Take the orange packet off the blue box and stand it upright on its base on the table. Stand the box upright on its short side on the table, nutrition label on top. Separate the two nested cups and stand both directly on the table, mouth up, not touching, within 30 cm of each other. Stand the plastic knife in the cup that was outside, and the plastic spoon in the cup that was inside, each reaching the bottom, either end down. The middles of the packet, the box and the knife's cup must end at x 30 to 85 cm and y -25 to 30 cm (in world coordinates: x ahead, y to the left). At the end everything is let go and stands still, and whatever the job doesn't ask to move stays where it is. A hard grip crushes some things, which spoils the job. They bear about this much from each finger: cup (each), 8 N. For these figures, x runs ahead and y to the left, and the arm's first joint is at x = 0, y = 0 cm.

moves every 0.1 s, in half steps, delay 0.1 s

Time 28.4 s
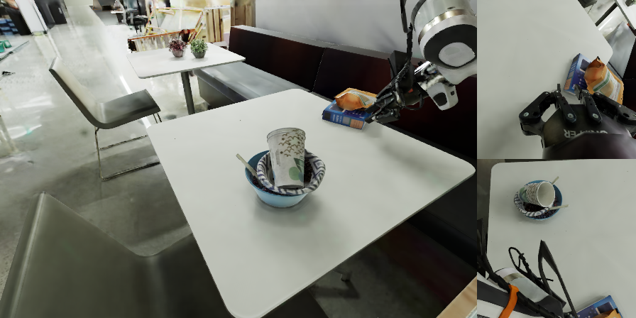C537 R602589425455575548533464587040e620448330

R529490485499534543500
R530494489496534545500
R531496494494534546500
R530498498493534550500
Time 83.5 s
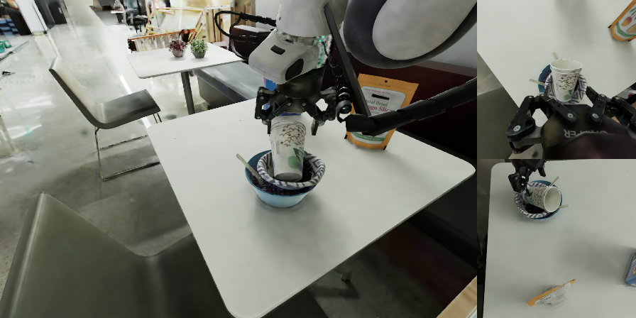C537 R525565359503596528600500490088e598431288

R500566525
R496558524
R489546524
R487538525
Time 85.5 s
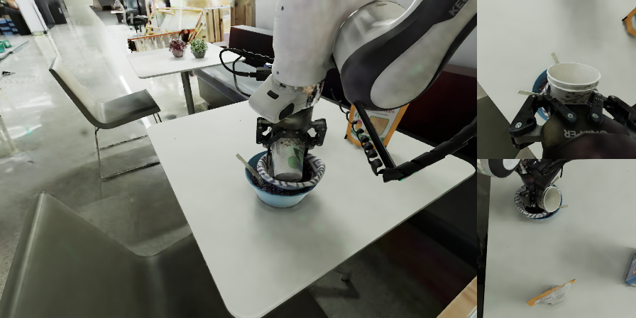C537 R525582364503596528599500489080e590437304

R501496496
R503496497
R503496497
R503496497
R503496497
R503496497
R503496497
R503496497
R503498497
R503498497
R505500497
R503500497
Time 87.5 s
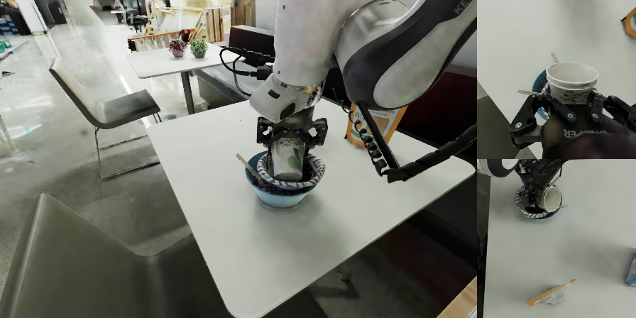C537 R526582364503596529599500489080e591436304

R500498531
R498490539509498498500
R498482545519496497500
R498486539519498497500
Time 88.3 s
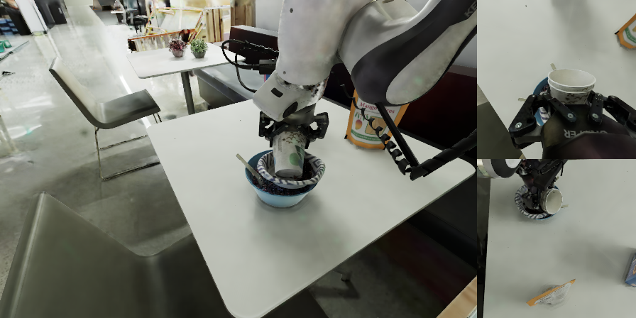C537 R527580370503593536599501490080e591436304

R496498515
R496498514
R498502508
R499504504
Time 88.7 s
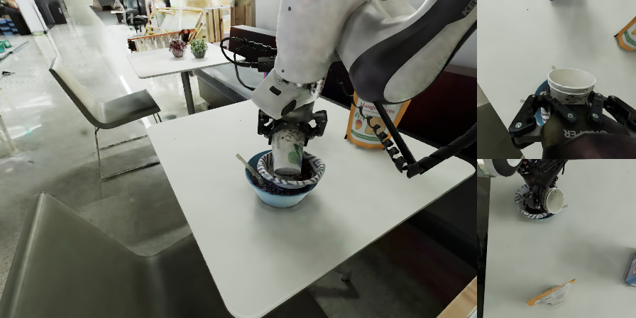C537 R526579371503593538599501490080e591436304

R499506502
R500508500
R500508500
R500506500
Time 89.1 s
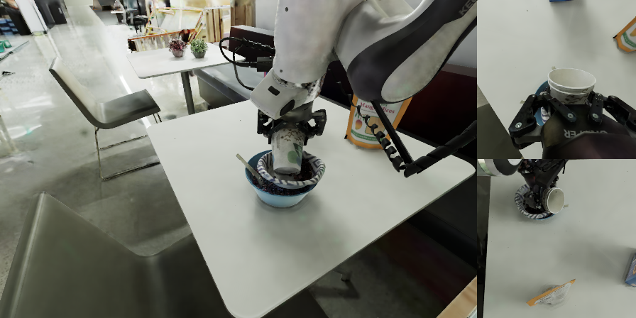C537 R526579371504592538599500489080e591436304

hold
hold
hold
hold
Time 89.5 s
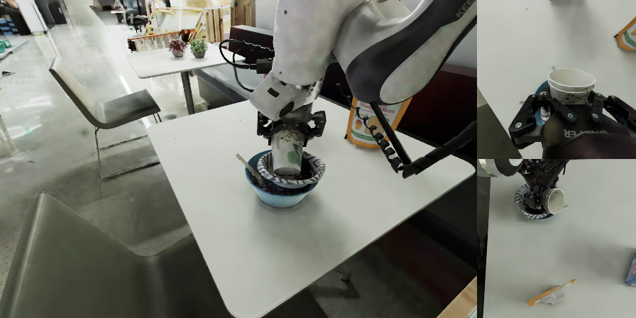C537 R526580371505593538599499489080e590437305

hold
R501490504508500500500
R500482508519500499500
R501474513525500499500
R501468513530502498500
R502470507521502497500
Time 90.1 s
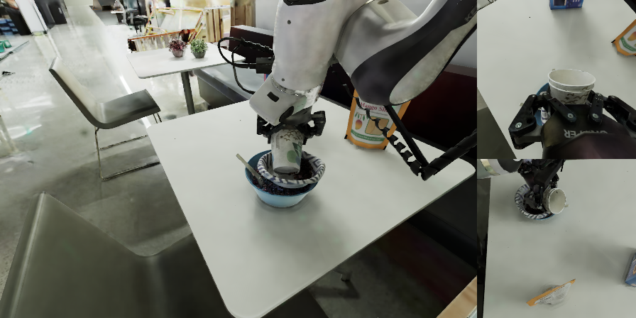C537 R526578373505589545599500490080e590437304

R503474503515502500500
R504480499508500500500
R506486500
R507488498
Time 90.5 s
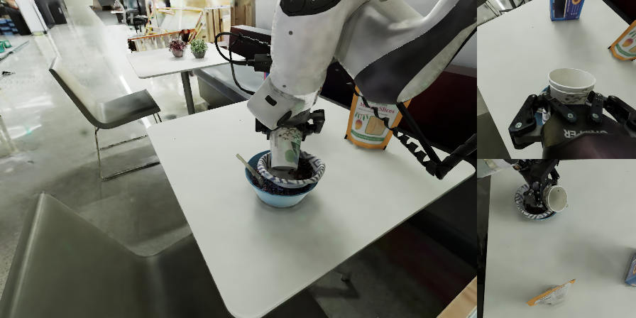C537 R525576374506586552599500489080e590436303

R507490496
R505490495
R506494493
R506496491
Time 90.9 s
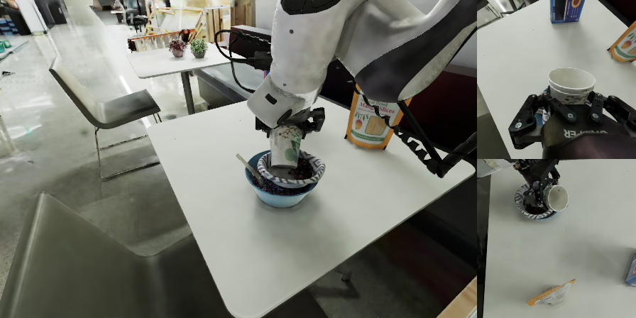C537 R525575375505585553599500489080e590436302

R506500493
R505500495
hold
hold
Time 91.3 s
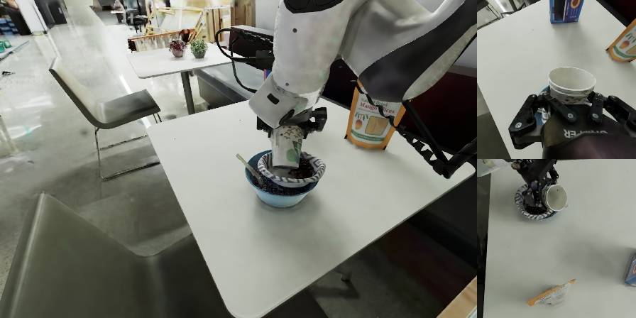C537 R526575374506585553599500489080e591435301

hold
hold
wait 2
R499492504513500499500
R500482506526500497500
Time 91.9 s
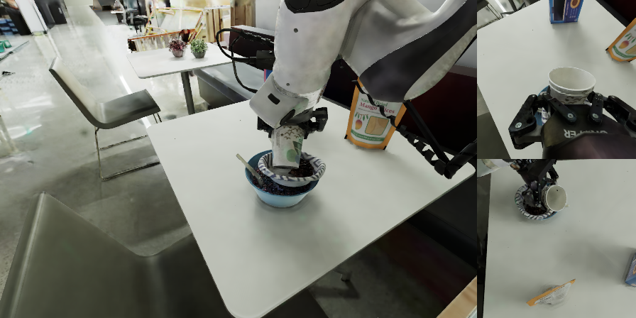C537 R527575374506584553599500489080e591435301

R498470508538500496500
R497462503542500497500
R496454501544500497500
R496448501546500498500
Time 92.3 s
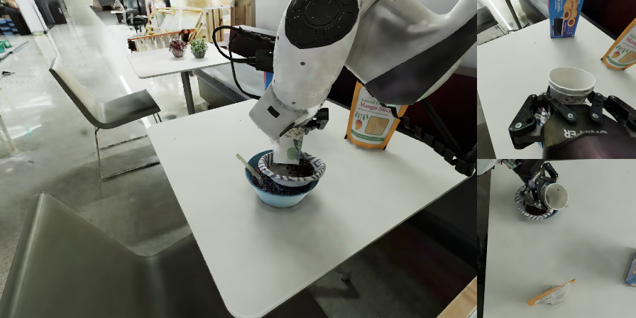C537 R527571376508572569599499489080e590435299

R498444501547500496500
R498442501547500496500
R498438501545500496500
R499438502544498497500
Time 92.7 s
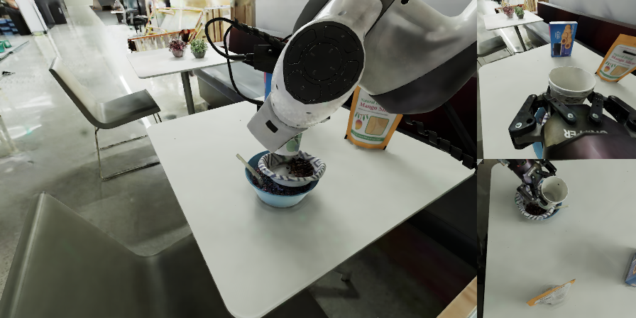C537 R527563377510555583599500489080e589435296

R500438506540498496500
R502440509534498497500
R501460504521500497500
R500478500511498499500
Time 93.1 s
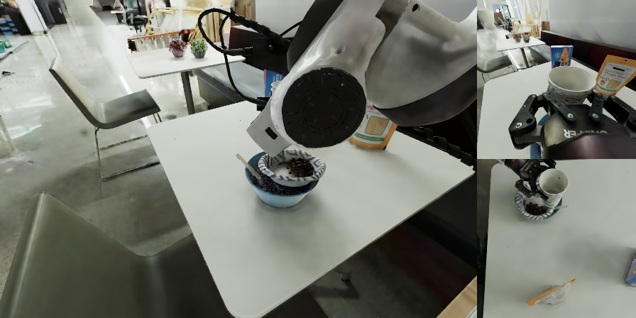C537 R527554378511536593599500489080e588434294

R499492498
R499500496
R501502496
R501502496
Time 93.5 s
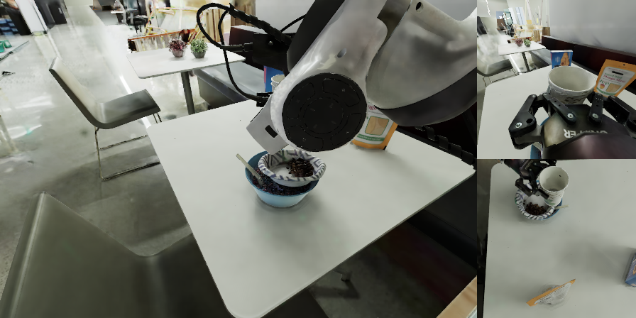C537 R527551379510533594599500489080e588434293

R501502496
hold
hold
hold
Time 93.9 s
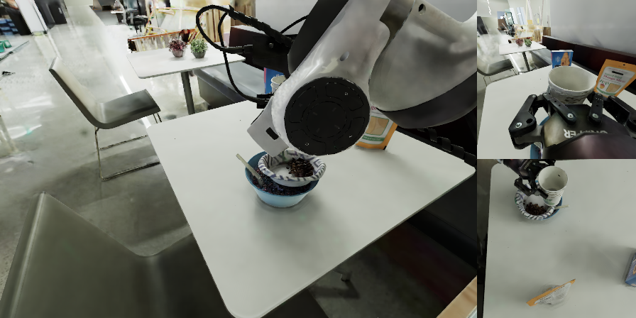C537 R527552378510533594599500490080e588434293

hold
hold
hold
hold
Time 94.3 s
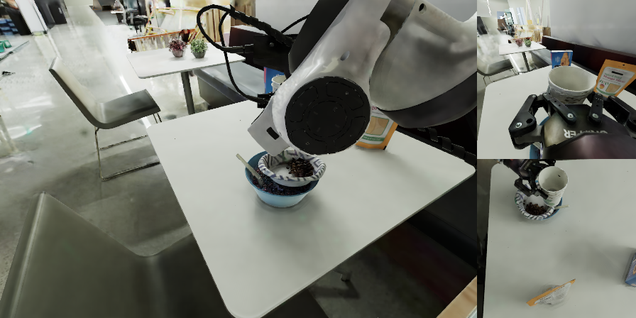C537 R527552378510533594599500489080e588434293

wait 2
R507506521498512499500
R514510541498526501500
R520516563496538501500
R518528577494546500500
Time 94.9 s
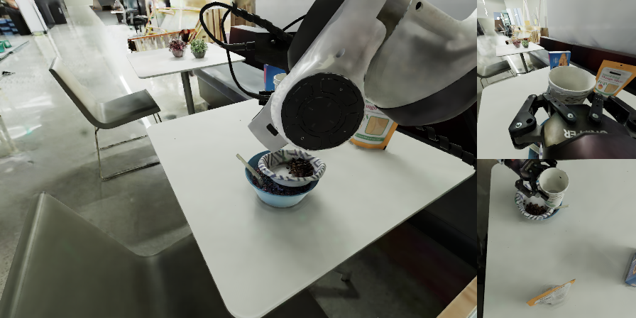C537 R530550382516532593598502482080e587435295

R518544588492552498500
R518554596491554495500
R515564597491556495500
R513570597491558494500
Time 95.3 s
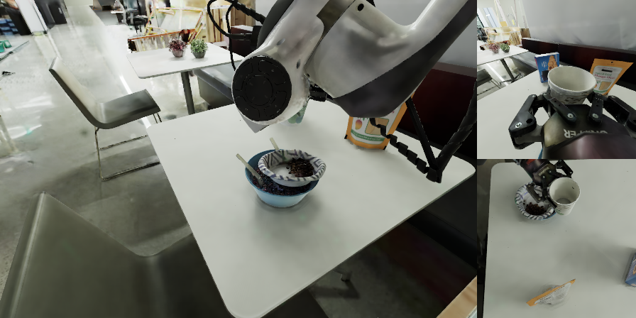C537 R534553394537534587591504459080e581440303

R505560572491542494500
R504564569492542492500
R508566569492546492500
R506552553492538492500
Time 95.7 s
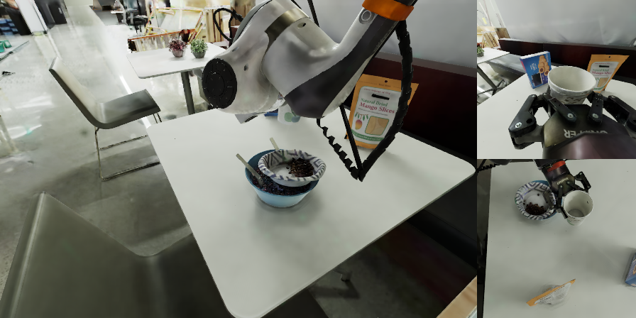C537 R537558404554534577581504441080e573448314

R506560562492542492500
R511564567494546492500
R507556552494538492500
R510564556494540492500
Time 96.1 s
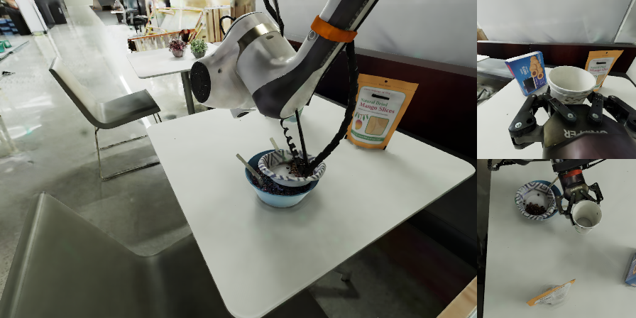C537 R539563413568533566568504427080e567458322

R513568558494544490500
R517570560494548490500
R516574562494548490500
R509576550494540490500
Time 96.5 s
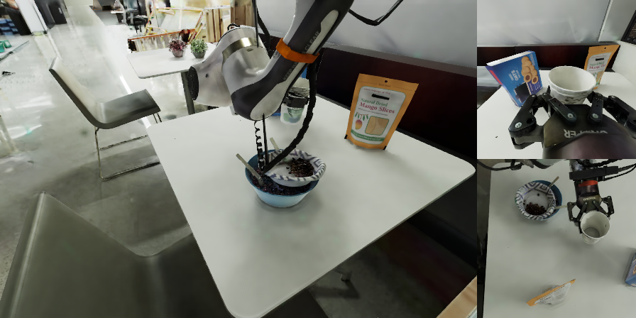C537 R543569421580531551553504415080e562471329

R505576536494532492500
R497572520493524494500
R494566509493516494500
R491550502493512496500
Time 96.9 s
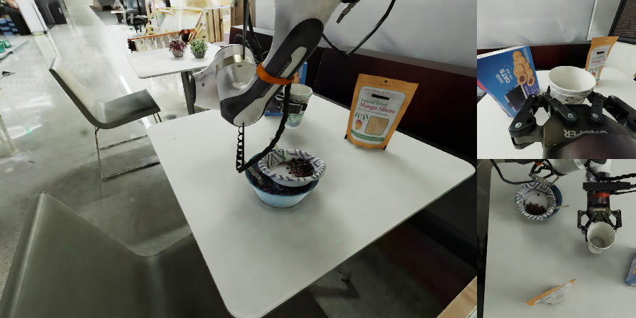C537 R545577427586530542543504410080e558484335

R492544498491508495500
R493538494491506495500
R494536492493506496500
R494530492493506494500
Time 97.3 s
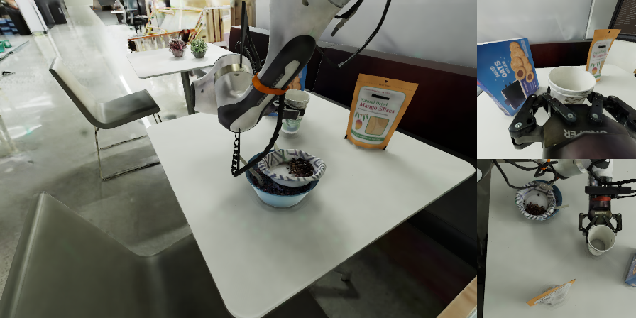C537 R544581427586530541541504409080e557489336

R496532493493504494500
R496532491493504494500
R494534490493504494500
R494534492493504494500
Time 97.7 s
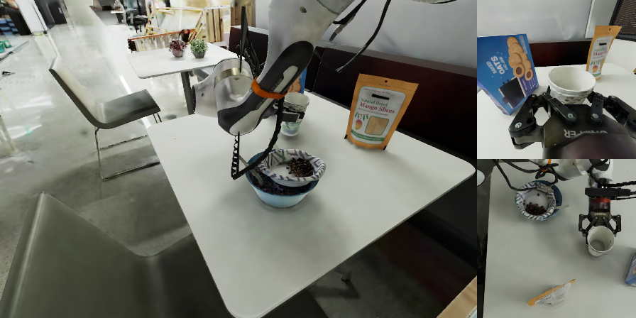C537 R545583427587530540541503409080e557492336

R494530492493504496500
R494524492495504497500
R494518492495504497500
R494516492495504495500
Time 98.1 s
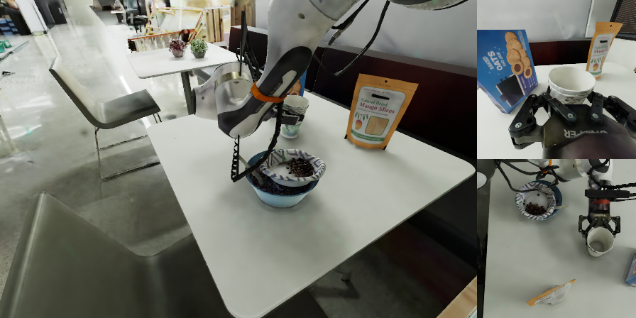C537 R545585427587530540541503409080e557493336

R494516490495504495500
R494518490493504494500
R494516492495502495500
R495510495
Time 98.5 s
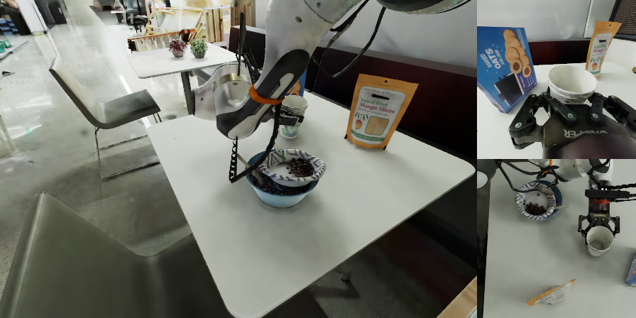C537 R544586427587530538540502408080e556495336

R498504499
hold
R503496503
R504496501
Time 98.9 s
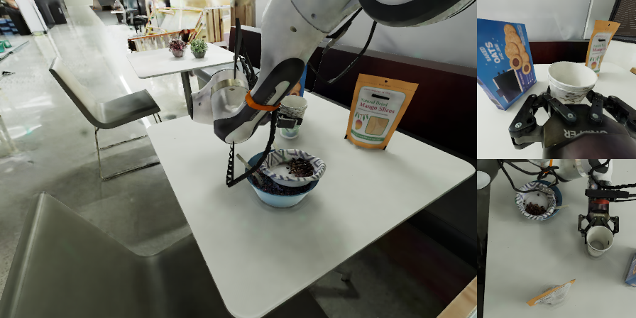C537 R543587426588528538540500408080e554497335

hold
hold
hold
hold
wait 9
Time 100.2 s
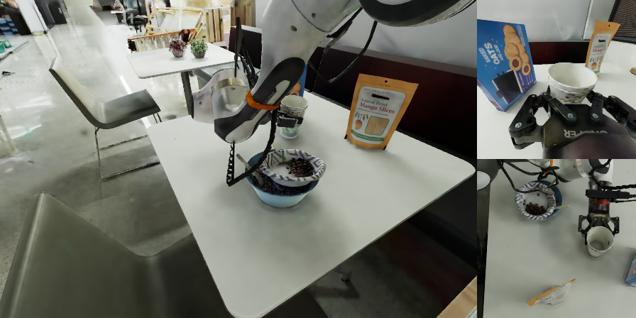C537 R544587426588528538539500408080e555497335

hold
hold
hold
hold
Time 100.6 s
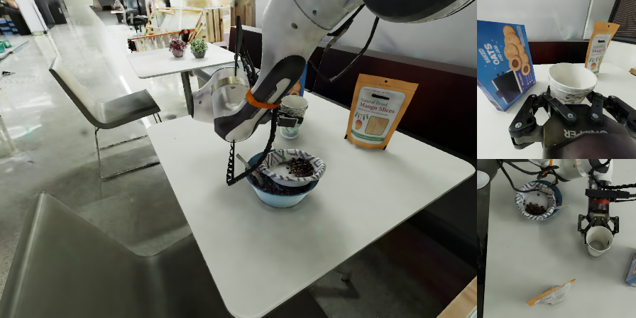C537 R544586426588529538539499408080e555496336

R499502502
R498502501501500502508
R498502501501500502508
R498502501501500502506
R499502502
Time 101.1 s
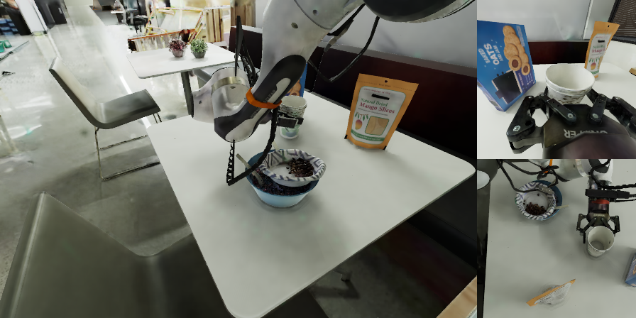C537 R544586426588529537539500408088e555496336

R499502502
R499504502
hold
hold
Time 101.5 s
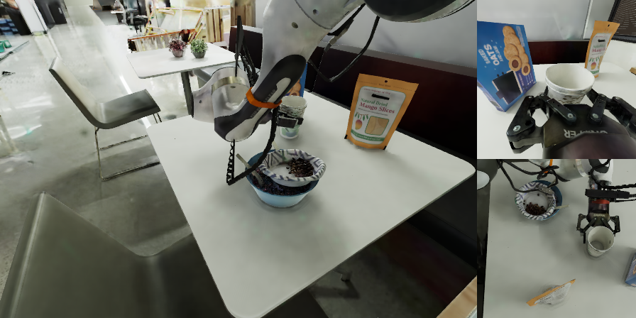C537 R544587426588529538539500408088e555496336

hold
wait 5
R477498492
R455496482
R435496472
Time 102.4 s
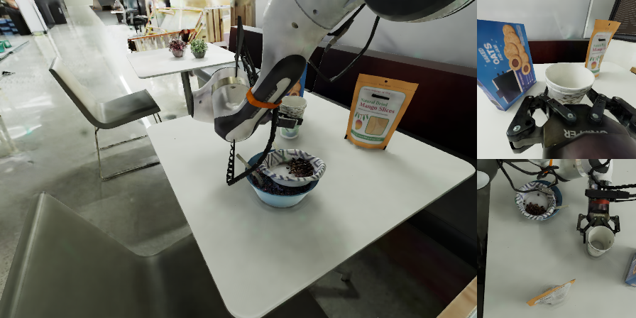C537 R543587426587530538540500408088e554496335

R420492468
R416492465
R418496465500504494500
R433488473494504498500
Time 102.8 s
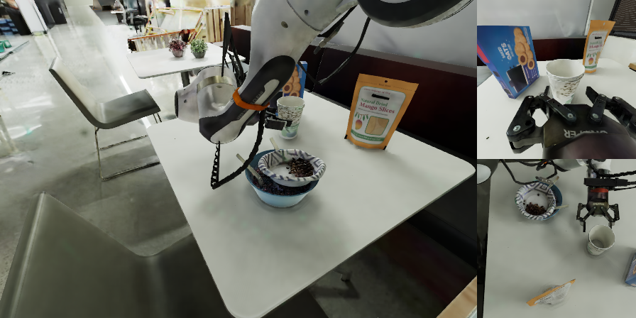C537 R531585421586532540541503409088e551498332

R447478482490504506500
R470454496485506519500
R488430505480506528500
R501418511476504537500
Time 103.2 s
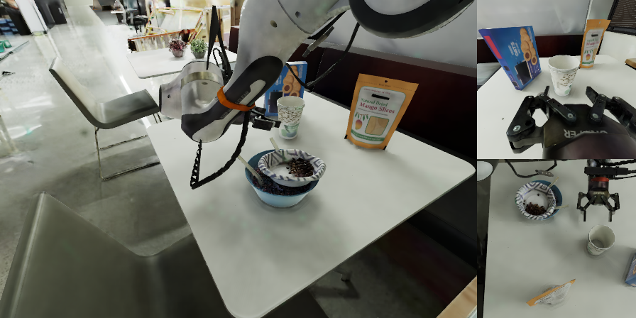C537 R524582418584540537539503408088e551496331

R511416513472502542500
R521424508472500544467
R524434502473498545467
R528448497474496543469
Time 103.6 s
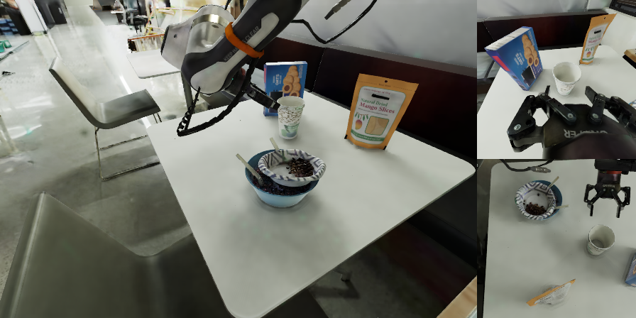C537 R524570422572563529536502407076e561480334

R530458496474494543479
R533466494476494543488
R534472497476494543500
R536478497478494544500
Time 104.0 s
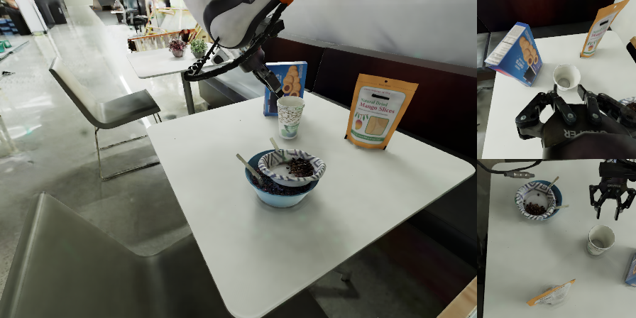C537 R527564423554581521535501406055e574465334

R537484500478494544500
R537492502478494544500
R537496502478494544500
R534502503480494542500
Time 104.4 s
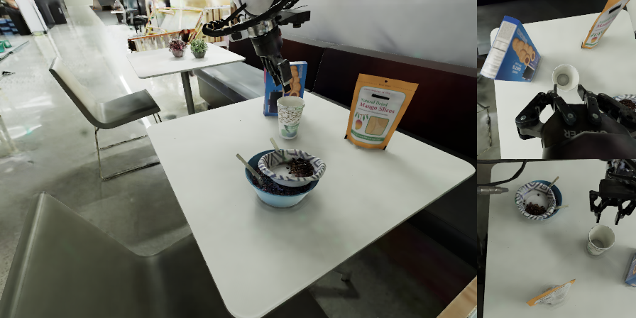C537 R531562424535593513533501406055e585457334

R532506504483494539500
R526506503487492534500
R520508501488492528500
R514506502489490524500
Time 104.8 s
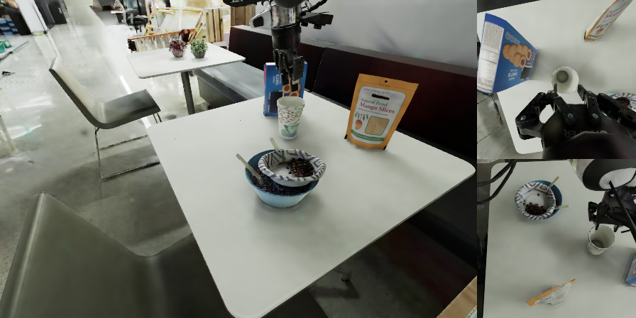C537 R537563425514599505532500405055e595453334

R512506503490490522500
R511506505492490523500
R511504507493492519500
R509502506494492513500
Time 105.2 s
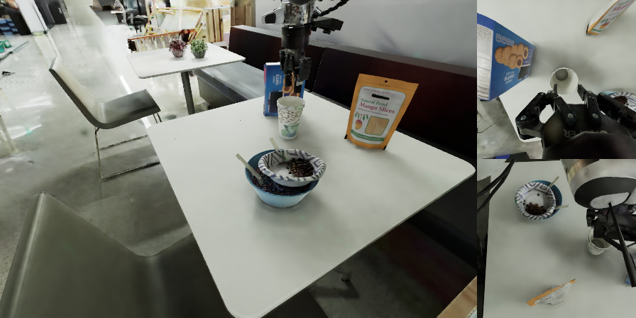C537 R538565425503600500532499405055e599452334

R503500505498492508500
R497498503499490504500
R495496503499490502500
R497496503499490502500
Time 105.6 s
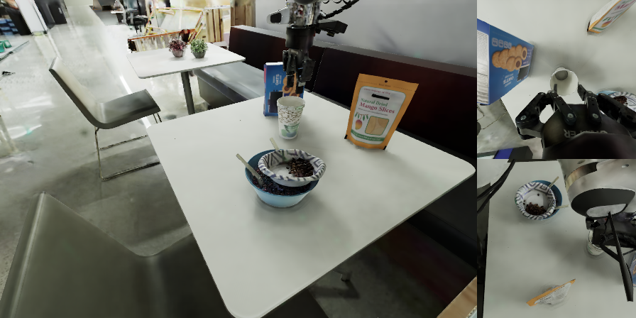C537 R539565425501600499532499405055e600452334

R500496506499490502500
R500496506499492502500
R502498507
R500498506
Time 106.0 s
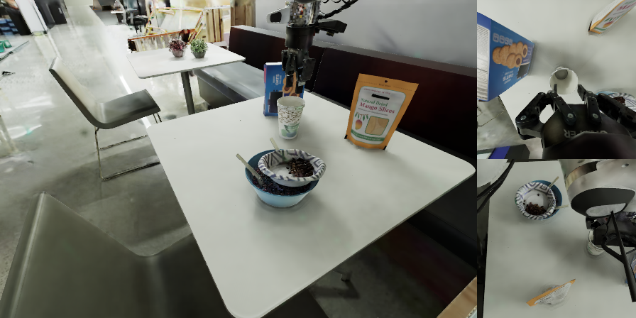C537 R539565425500600499536499407055e600452334

R500500506
R498500506
R498500506
R499500504
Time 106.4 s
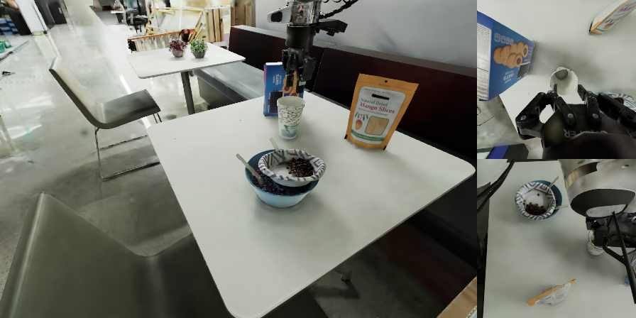C537 R539565425500600499536499407055e601452334

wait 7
R495522503
R495540505
R494538507
R494544507
R496542507
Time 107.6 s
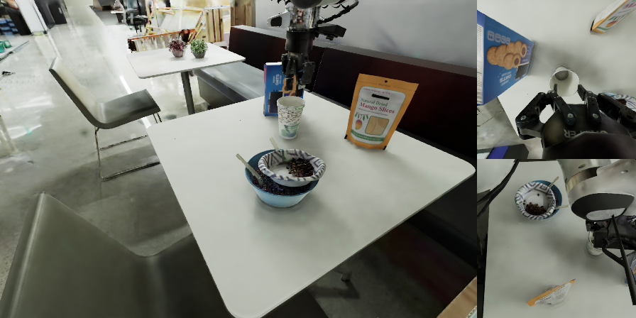C537 R539569425500600498536499407055e600454336

R498540508
R498532508
R500528508
R500524508
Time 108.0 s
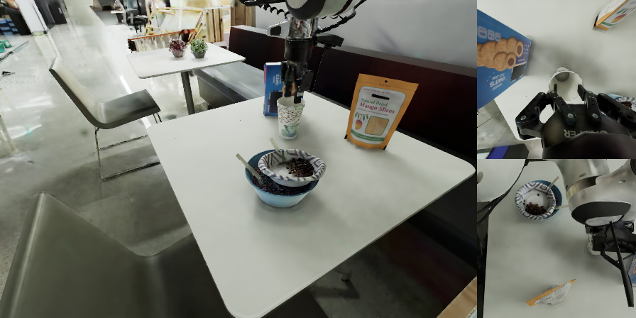C537 R538574425499600498536498407055e600456337

R502524509505500495500
R502520509505500495500
R500520506505500495500
R500522506
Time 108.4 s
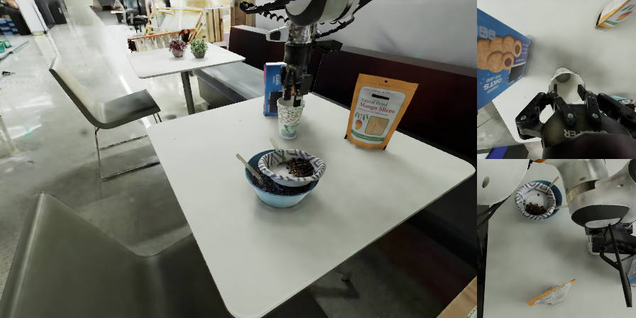C537 R538576425499600498536498407055e599457338

R502518507
R502514507
R502510507
R502506507
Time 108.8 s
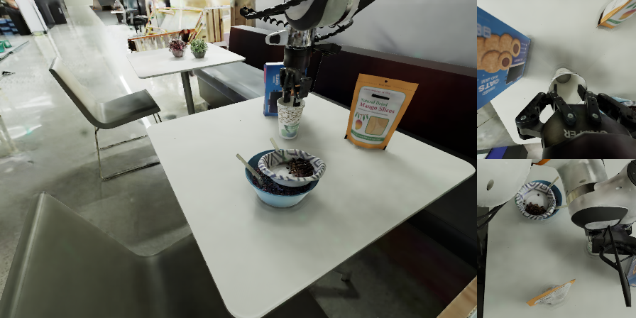C537 R538578426499600498537499407055e599458339

R501506504
R499506502
R500504500
hold
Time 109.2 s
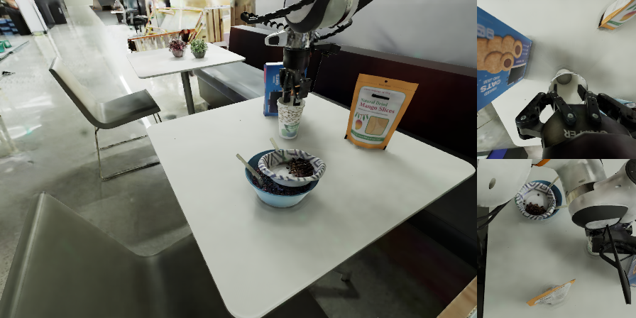C537 R538578426501600500536500407055e599458339

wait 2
R501504498
R501506498
R501506498
R502506499
R502504499
R502504499
R502504499
R502504499
R502504499
R502504499
hold
R501488498
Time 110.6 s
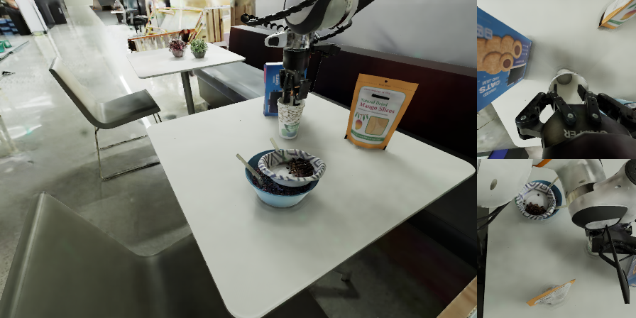C537 R538579426501600500536500407055e599458339

R501472498
R501440498
R501410498
R501372496
R503348490
R501336482494498500500
